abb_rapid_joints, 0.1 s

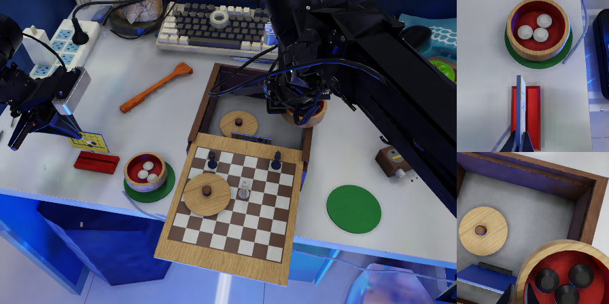R joints 29 128 125 -57 8 15, 499 -61 154, 48 12 -87, 20 -98 -2, 7. L joints 8 133 120 -83 33 105, 440 282 93, -3 -57 -82, -100 5 0, 3. Camera 75 -28 605, 57 8 -82, 13 -99 0
T_ROB_R: MoveAbsJ [28.9,127.7,124.9,-56.7,7.8,14.9], vmax, fine, tool0;
T_ROB_R: g_MoveTo 6.7;
T_ROB_L: MoveAbsJ [8.4,133.3,120.4,-83.5,33.1,104.8], vmax, fine, tool0;
T_ROB_L: g_MoveTo 2.6;

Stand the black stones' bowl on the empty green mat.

T_ROB_R: MoveAbsJ [26.8,118.2,111.5,-51.1,4.2,9.5], vmax, fine, tool0;
T_ROB_R: g_MoveTo 0.0;
T_ROB_L: g_MoveTo 0.0;
